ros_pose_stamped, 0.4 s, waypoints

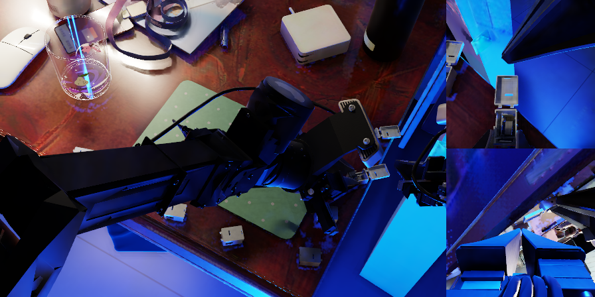R 391 -242 26, 64 52 -57, -29 84 45, 0. L 382 -173 15, 21 -78 -59, -97 -25 0, 15. Camera 0 1 704, 52 -2 -85, 1 -100 3
right_pose: {position: {x: 0.3905, y: -0.2420, z: 0.0261}, orientation: {x: -0.045, y: 0.884, z: 0.275, w: 0.376}}
right_gripper: {position: 0.0000}
left_pose: {position: {x: 0.3815, y: -0.1729, z: 0.0148}, orientation: {x: 0.705, y: -0.545, z: 0.360, w: 0.275}}
left_gripper: {position: 0.0148}

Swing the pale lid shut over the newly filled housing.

right_pose: {position: {x: 0.3903, y: -0.2393, z: 0.0110}, orientation: {x: -0.053, y: 0.883, z: 0.279, w: 0.373}}
left_pose: {position: {x: 0.3815, y: -0.1729, z: 0.0149}, orientation: {x: 0.705, y: -0.545, z: 0.360, w: 0.276}}
left_gripper: {position: 0.0056}
